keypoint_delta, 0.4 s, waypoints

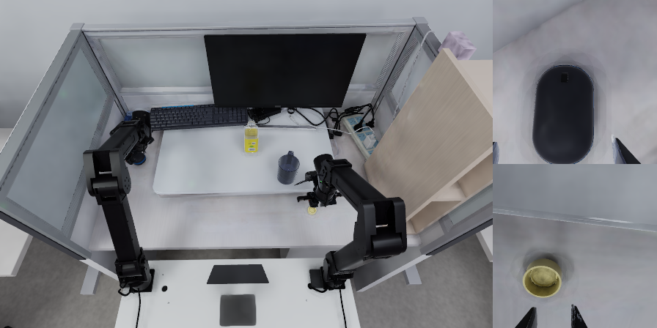R 255 898 428, 0 100 1, 99 0 13, 22. L -449 882 661, -49 83 26, 48 2 88, 75. Camera 950, 0 83 56, 100 0 0

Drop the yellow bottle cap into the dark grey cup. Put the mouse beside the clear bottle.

R501529505504501501495501500 L478544511514500508500501506
